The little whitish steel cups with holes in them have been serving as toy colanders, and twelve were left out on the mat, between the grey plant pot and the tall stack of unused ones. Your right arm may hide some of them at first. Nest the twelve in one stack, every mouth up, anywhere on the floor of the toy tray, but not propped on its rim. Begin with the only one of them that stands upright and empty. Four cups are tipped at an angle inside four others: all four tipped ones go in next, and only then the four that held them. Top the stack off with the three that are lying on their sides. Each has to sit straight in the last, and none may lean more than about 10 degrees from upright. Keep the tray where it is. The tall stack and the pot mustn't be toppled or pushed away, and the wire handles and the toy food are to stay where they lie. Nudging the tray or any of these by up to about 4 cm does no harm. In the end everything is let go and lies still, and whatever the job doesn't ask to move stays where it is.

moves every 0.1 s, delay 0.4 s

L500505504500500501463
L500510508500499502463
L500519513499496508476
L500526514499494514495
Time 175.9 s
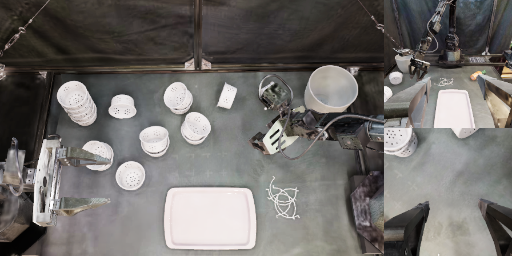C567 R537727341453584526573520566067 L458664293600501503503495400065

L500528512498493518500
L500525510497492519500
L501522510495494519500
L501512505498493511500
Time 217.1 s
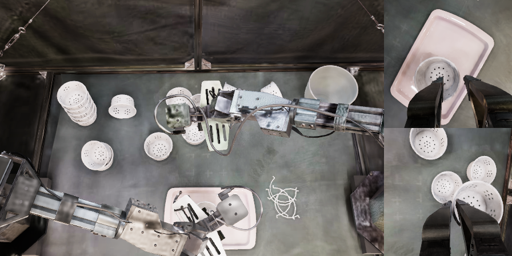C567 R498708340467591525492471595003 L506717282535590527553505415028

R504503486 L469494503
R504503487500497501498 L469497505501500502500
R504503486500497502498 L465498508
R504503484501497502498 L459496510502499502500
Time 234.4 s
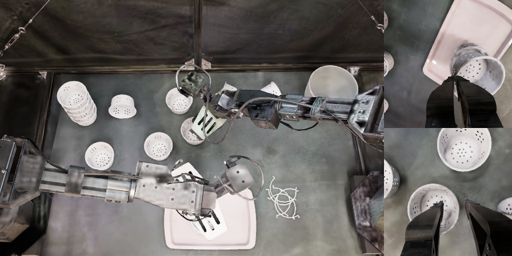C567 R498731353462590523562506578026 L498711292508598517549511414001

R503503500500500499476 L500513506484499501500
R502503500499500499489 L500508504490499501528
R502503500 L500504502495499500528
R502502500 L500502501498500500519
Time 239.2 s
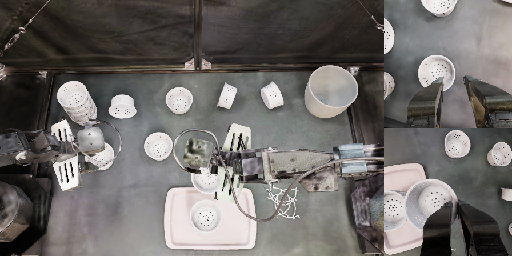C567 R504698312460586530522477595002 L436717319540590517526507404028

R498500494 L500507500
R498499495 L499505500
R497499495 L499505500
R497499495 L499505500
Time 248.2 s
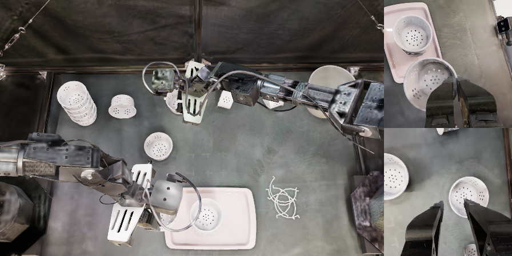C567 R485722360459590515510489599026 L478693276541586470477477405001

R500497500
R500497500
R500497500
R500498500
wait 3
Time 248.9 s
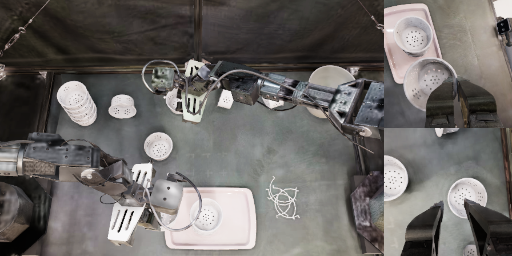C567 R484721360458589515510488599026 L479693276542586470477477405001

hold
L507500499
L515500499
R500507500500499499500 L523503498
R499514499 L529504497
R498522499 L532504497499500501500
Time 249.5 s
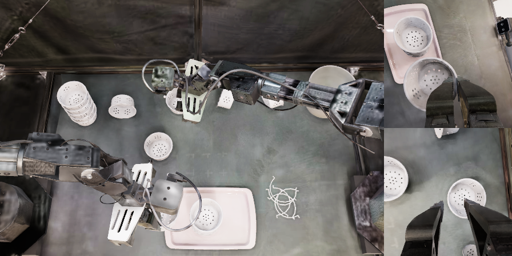C567 R484720360458589515510488599026 L479692276542586470477478405001

R498531499 L533504496
R498536498498500497500 L532505496
R499538498498499497500 L531505496498500501500
R499533497499499497500 L525507497
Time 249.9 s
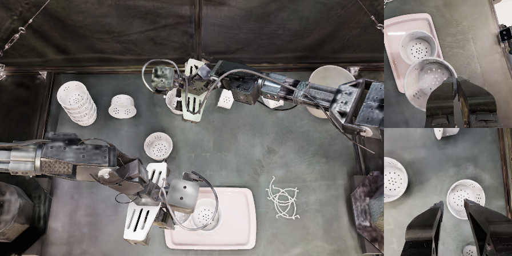C567 R484720360457589516510487599026 L487692277542585470477478405001

R499527498 L518507499
R500520497 L510510501
R501516497 L505511503
R502513497499500498496 L502510505
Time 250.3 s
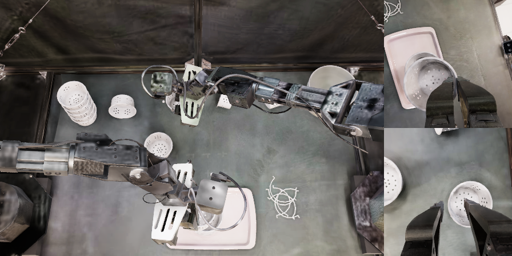C567 R482728361457589516510487599026 L498694276542585469477477405001

R502514497 L500509505
R501510497499500498474 L498508502
R501506497499500499476 L497507500
R500503497499500500488 L497505499
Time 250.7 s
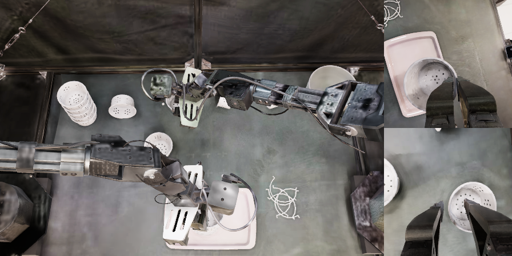C567 R482731361457589516510487599026 L502697277541585468477476406001

R499502497 L498505499
R500501499 L498504499
L499503500
R498494500 L500504501
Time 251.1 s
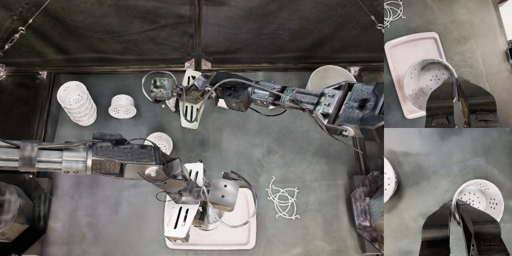C567 R483733361458590515510488599003 L502698278542585468477476406001

R497488501 L500506503
R498483500 L500507505501500500500
R498479501 L500508506502500500500
R506474498 L500507504506500499500
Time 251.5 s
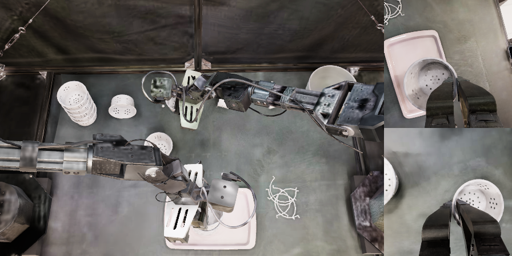C567 R482733361458590515510488599003 L502699278541585468477476406001

R512468495503500502498 L500508501510500499500
R522466489504499502498 L500509497513500500500
R527467485504499502498 L500509493515501499500
R522473487503499502498 L499507494512501499500
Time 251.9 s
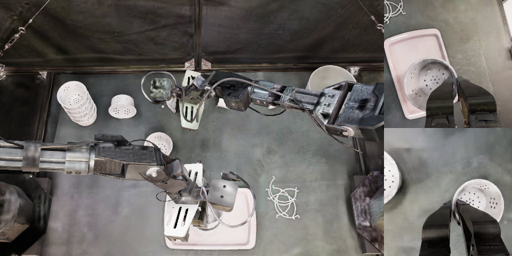C567 R484732360461591513509489599003 L502702279541586469477478405001

R522475485504499502498 L500507495511501499500
R526476482505499501498 L500507497511500499500
R523478484504499501498 L500506496510501499500
R523478482504498501498 L500503496506501500528
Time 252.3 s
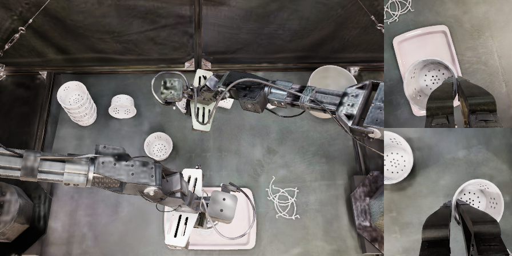C567 R491725356460590515508487599003 L502705279542589482477491403001

R525478480505499501498 L500502498503501500528
R520480483504499501498 L500500498501500500519
R519481480504498501498 L500499498
R522481478504499501498 L500499498
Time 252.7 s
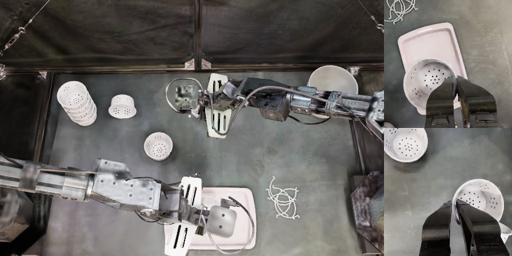C567 R499719350460590518506483598003 L502707278542590492477502403005

R517485484504499501498 L500499497
R515484481504499500498 L502491497
R518483478504499500498 L504483498
R519481472504498500498 L500474500
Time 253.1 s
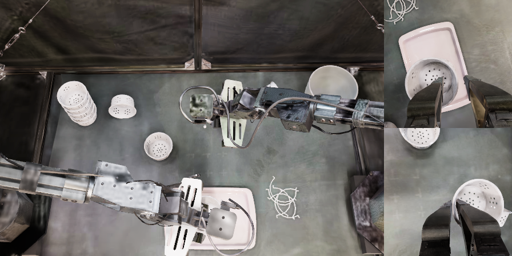C567 R507713343460589521505479598003 L502707278542590493477504403028

R517481470504498500498 L496469502
R514483472504498499498 L482472507
R511485473504498499498 L472475511500499497500
R507490483503499499498 L475484511
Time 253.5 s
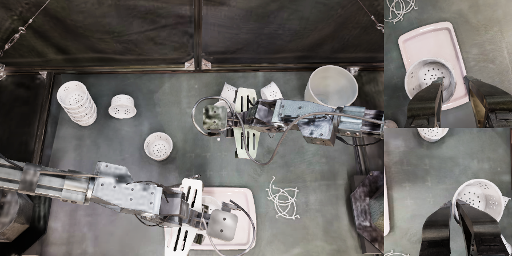C567 R513707335459588525504475597003 L501706278540591494477504403028

R505492485503499499498 L473492516
R505492486 L469497521501498499500
R504492484503500500498 L469498524501497499500
R502491483503499500498 L470500526501497499500
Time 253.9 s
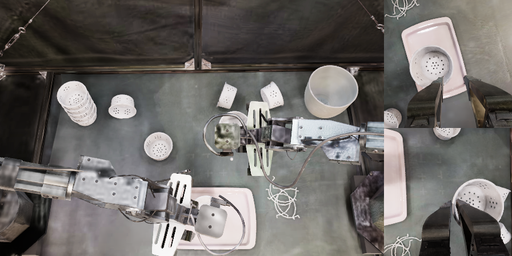C567 R517701325458587527501471596003 L495699279541591494477504403028

R501492482503499499498 L471503529
R500493486 L476503526
R498492485502500499498 L478505529500497499500
R495489485503500500498 L479506531500497499500
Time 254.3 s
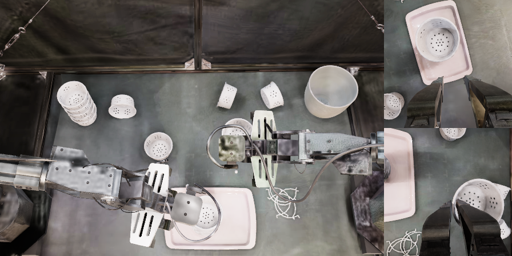C567 R519698319458586529501468595003 L485699284540591495478505402028

R494489488 L484505526500497499500
R492489487503499501498 L486506527
R491488487503500501498 L486508530501498500500
R489488483503499501498 L487510535501497500500
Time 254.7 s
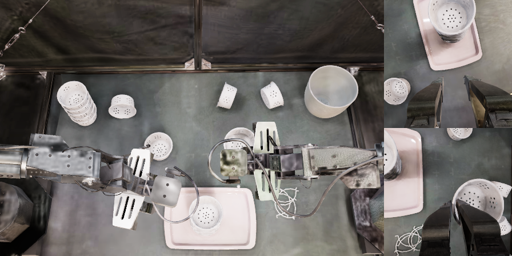C567 R520697313459586531499466594003 L476701293541591496480505402028

R488491483 L489510536500496500500
R487493485503500500498 L492510534500497500500
R486494486 L494512532
R486494486503500500498 L496514530
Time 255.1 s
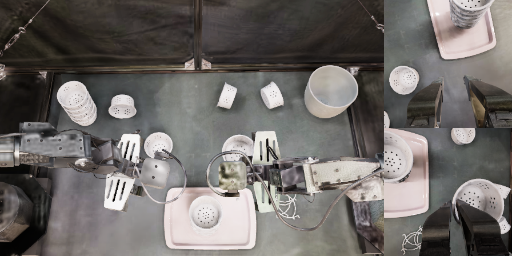C567 R518693307459585532498464593003 L471704303541591498481506402028

R486495487 L497515528499497501500
R486497488 L499515526500497501500
R485497488 L500515524
R486500490 L502514522
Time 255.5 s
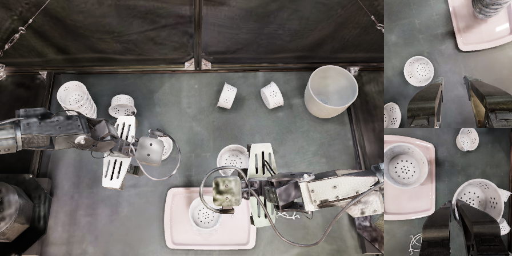C567 R515691301458584534497462592003 L468707314541591500483507402028

R489502491 L503512519
R491501495 L504508515
R493501497 L504508510
R494502498 L504508508
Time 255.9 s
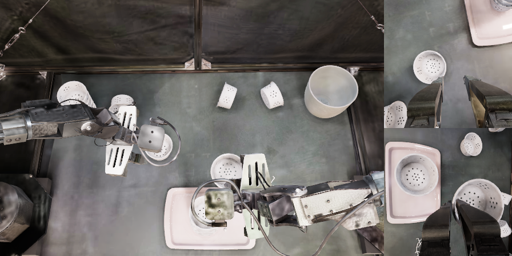C567 R512691296458584535497461592003 L467712322540592500484507401028

R494503499 L504508507
R495502499 L503507506
R495502499 L502507505
R495503498 L501508504
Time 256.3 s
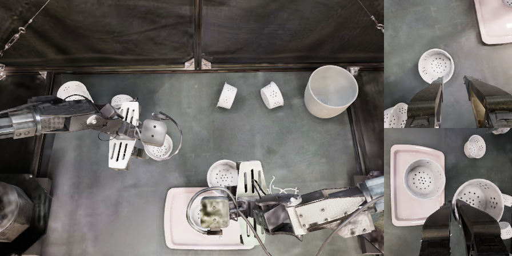C567 R510692293459584535497461592003 L468715326540592500485507401028

R496505498 L501509504
R497504499 L499508503
R498503501 L498506502
R498503502 L497504502
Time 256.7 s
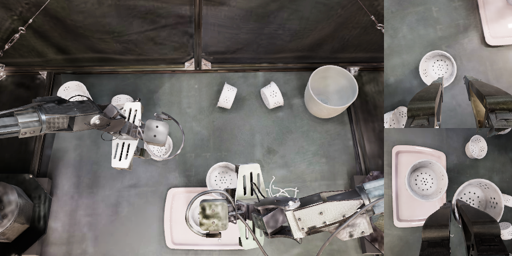C567 R510693292458584535497461592003 L469717327540591501485507401028

R499503503 L498503502
R499503503 L498503502
R499503503 L498503502
R499503503 L498503502
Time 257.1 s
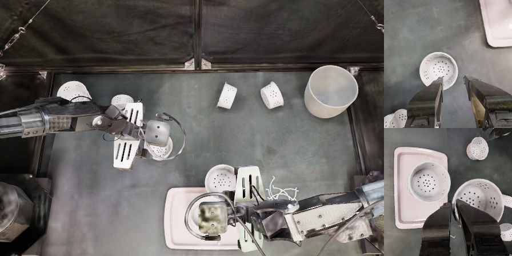C567 R509693291458584535497461592003 L470718327541591501485508401028

R499502502 L498502501
hold
hold
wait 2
R494498493 L503507498
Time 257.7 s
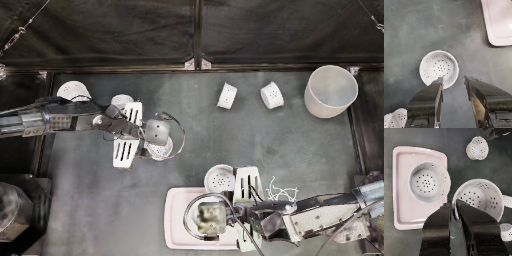C567 R509694292458584535497460592003 L469719327540591501486507401028

R489497486500499501498 L505513495499499499500
R482496478 L506519495
R478495472 L506523495
R481498473 L506524495
R485501477 L505525496500500499500
R491504485 L504520496
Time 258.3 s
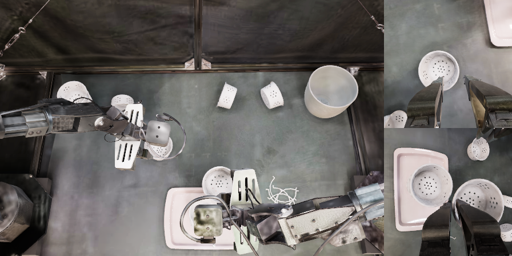C567 R507695290458584536498460591003 L470722328541591501487507401028

R495506489 L503515497
R498505492 L502508497
R498504493 L501504496
R499503495 L501501496500501500494
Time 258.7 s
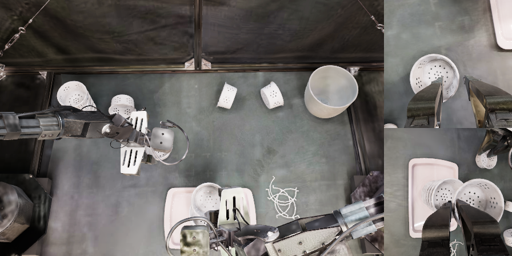C567 R502696282458584536497460591003 L471730327542591501488507401028

R500501497 L501501496500502500494
R501500497 L501500496500502500475
R501500498 L501499496500501500478
R501500498 L501499497500501500491
